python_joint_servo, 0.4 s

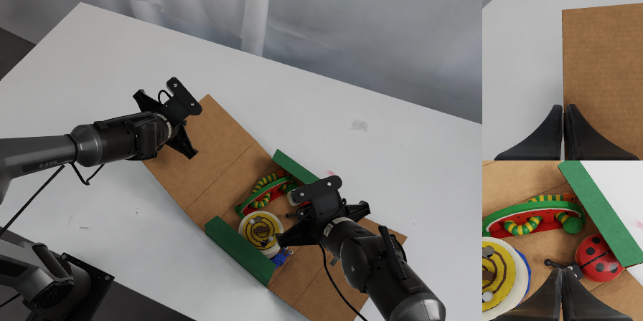R joints 20 87 -46 10 16 -17, 293 -66 122, 46 41 -79, 70 -71 4, 0. L joints -12 90 -45 62 27 -43, 377 260 122, 66 20 -73, -27 -84 -47, 3. Camera 26 -50 732, 45 20 -87, 41 -91 0
right.servo_j([0.350, 1.516, -0.795, 0.166, 0.277, -0.301])
right.gripper.move(0.000)
left.servo_j([-0.202, 1.574, -0.790, 1.082, 0.463, -0.753])
left.gripper.move(0.003)

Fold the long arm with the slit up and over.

right.servo_j([-0.038, 1.222, -0.573, 0.473, 0.427, -0.844])
left.gripper.move(0.000)
